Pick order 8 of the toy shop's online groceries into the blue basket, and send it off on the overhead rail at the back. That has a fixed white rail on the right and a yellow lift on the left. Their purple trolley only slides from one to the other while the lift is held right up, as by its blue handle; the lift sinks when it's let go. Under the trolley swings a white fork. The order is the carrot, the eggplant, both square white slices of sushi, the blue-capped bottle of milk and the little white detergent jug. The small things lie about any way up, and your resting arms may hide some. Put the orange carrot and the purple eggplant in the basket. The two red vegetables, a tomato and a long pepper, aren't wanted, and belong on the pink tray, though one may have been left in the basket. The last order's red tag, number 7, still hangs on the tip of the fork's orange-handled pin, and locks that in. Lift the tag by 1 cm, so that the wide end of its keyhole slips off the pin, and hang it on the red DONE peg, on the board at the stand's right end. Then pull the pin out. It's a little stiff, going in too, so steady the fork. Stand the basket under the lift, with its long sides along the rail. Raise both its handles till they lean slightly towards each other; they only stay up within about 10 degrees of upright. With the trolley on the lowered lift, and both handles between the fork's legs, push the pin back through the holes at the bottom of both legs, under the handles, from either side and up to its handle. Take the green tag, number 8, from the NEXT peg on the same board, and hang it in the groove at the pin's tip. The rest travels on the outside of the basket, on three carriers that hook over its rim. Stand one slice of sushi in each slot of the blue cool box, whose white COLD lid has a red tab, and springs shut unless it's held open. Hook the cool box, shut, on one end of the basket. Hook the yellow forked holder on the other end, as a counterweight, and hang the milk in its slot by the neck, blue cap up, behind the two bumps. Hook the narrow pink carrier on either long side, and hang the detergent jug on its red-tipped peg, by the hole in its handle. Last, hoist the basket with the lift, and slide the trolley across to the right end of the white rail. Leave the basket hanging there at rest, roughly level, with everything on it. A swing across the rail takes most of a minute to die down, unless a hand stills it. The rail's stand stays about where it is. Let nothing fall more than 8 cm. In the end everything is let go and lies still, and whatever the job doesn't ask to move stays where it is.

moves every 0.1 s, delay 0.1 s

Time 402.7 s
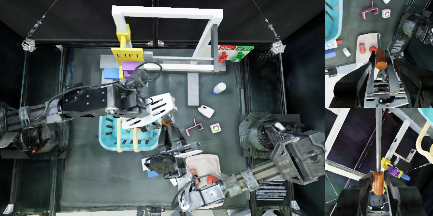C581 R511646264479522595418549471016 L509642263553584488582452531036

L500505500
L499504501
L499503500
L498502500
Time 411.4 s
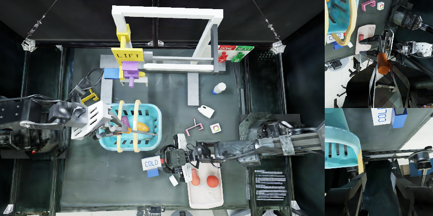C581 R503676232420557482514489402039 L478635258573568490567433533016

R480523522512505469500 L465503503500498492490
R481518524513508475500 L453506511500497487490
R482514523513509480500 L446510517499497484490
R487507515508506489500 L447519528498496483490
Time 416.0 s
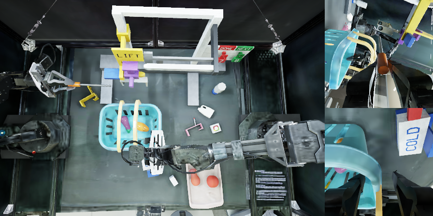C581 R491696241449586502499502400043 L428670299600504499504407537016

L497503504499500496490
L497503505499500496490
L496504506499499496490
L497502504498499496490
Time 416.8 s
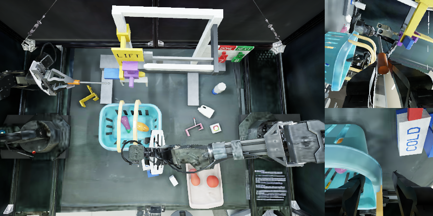C581 R491696241449586502499502400043 L427672301600502499502407537016

hold
hold
hold
hold
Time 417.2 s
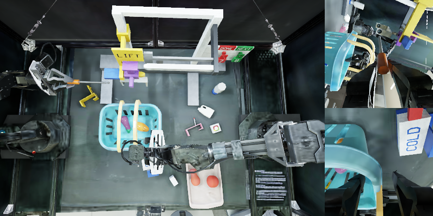C581 R491696241449586502499502400043 L427672302600500500500407538016

hold
R500500499500500500460
R500499500500500500460
R500500500500500500470
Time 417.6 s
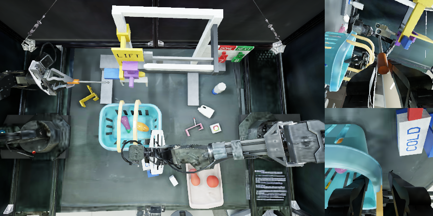C581 R491696241449586503499502400018 L427672302600500500500407538016

R500499499500500500482
R500500499500500500482
R500500499500500500482
hold
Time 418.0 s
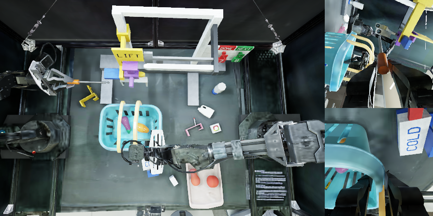C581 R491696241449586502499502400018 L427672301600499500500407538016

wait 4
R502500506
R505500510
R507499515
R510499520500500500490
R511500523
R512500525
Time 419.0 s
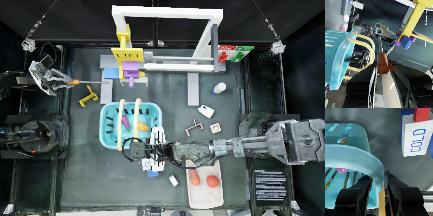C581 R492696245448586502501502400018 L427672301600499500500407538016

R509499517
R509500514500500499490
R509499513
R509499513
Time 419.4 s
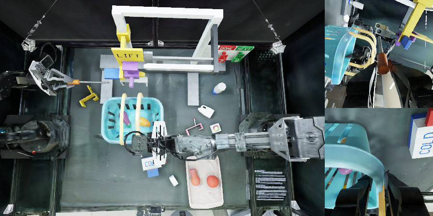C581 R493696249449586501501503400018 L427672301600499500500407538016

R508499512
R508499511
R508499511
R508499512
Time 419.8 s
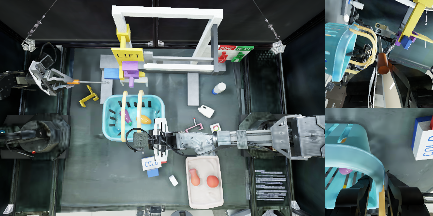C581 R494696252449586501502503400018 L427672301600500500500407538016

R509499513
R507499510
R506499507
R505498504
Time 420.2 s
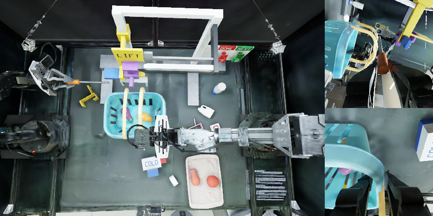C581 R495696254449586502501503400018 L427672301600500500500407538016

R505499504
R505499504
R505499504
R505499504
R505499503
R504499502
R504499502
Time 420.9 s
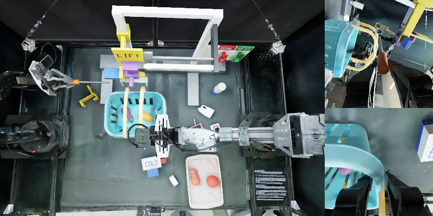C581 R496696254449586502501503400018 L427672301600500500500407538016

R503499502
R503499502
R503499502
R504499502
R503499502
R502499501
hold
R502499501
R502499501
R502499501
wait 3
R502499508
R502499515
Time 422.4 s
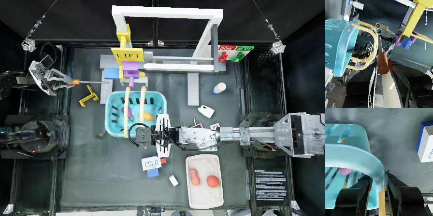C581 R496696255449586502501502400018 L427672301600500500500407538016

R501498521
R500498524500500499490
R500498523
R499498522
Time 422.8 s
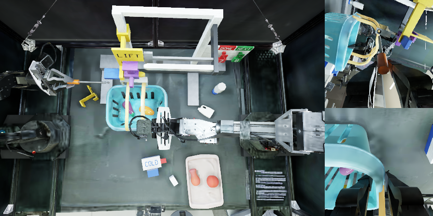C581 R497696262450587501502503400018 L427672301600500500500407538016

R497497526
R497498527
R496498524
R495499520
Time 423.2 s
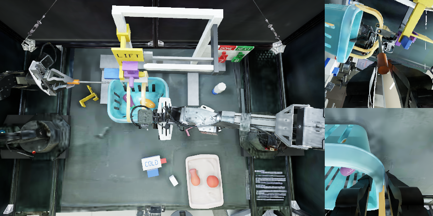C581 R498695272451587502501503400018 L427672301600500500500407538016

R495500514
R494500511
R495499510
R495500509
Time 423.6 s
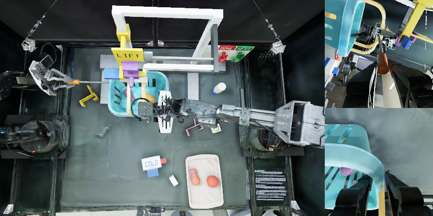C581 R499695277450587502501502400018 L427672301600500500500407538016

R495500508
R494500507
R494499507
R495500508
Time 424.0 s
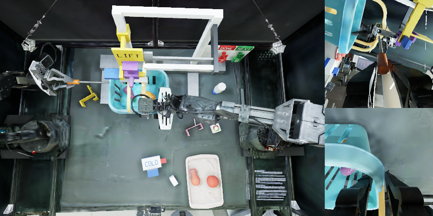C581 R499695279450587502501502400018 L427672301600500500500407538016

R495500505
R495500502
R494500500
R494500500
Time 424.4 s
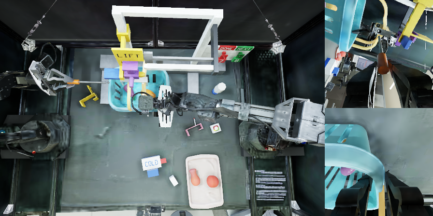C581 R499695281450587502501502400018 L427672301600500500500407538016

R494500500
R494500500
R495501500
R494500500
R495501499
R495500500
R494499500
R495500499
R495500500
R496501500
R496500499
R496500500
R496500499
R496500499
R496501499
R496500499
R497500499
R496499500
R496500499
R496500499
R496500499
R496500499
R497500499
R496500499
R497500499
R496500500
R497500499
R497500499
R496501499
R497500499
R496500499
R496500500
R497501499
R496500499
R496500499
R497501499501500500524
R497501499501500500524
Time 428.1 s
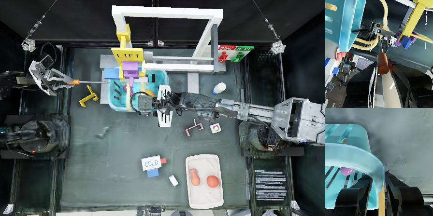C581 R498695281450587502501503400021 L427672301600500500500407538016

R496500499500500500520
R497501498
R497501498
R497502497
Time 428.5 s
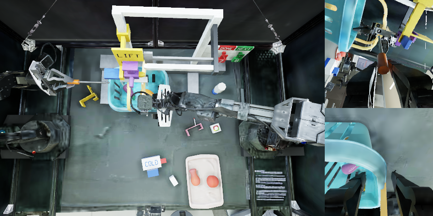C581 R498695281450587503501504400041 L427672301600500500500407538016

R498502497
R498502497
R498502498
R498502497
R498502498
R498502498
R499502498
R499501498
R499500498
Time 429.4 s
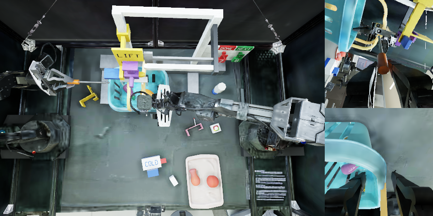C581 R497695281450587502501503400041 L427672301600500500500407538016

R499501498
R499500498
R499500498
hold
R499501497
R500501498
hold
R499501498
R503494498 L504501500
R508487498 L509502501499500499490
R515473497 L512502500
R521462497500499502500 L513501499
R531455488496494505500 L512501499
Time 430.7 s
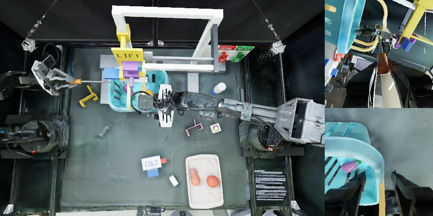C581 R500688280450587502501503400041 L430672302600499501499408539016

R539453480491489507500 L512501499
R542451473488486512505 L512500499
R542451469487484515505 L513500499
R538451465488483519500 L509500499
